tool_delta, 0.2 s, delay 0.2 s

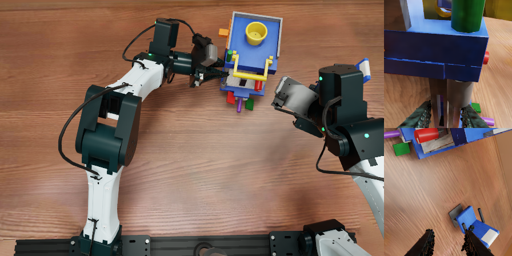R 256 663 297, 2 77 64, 40 -59 70, 22. L 87 765 427, 97 24 -3, -3 2 -100, 21. Camera 899, 0 95 33, 100 0 0

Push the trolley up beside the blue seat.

R454450534490490469485 L507509536501498498495
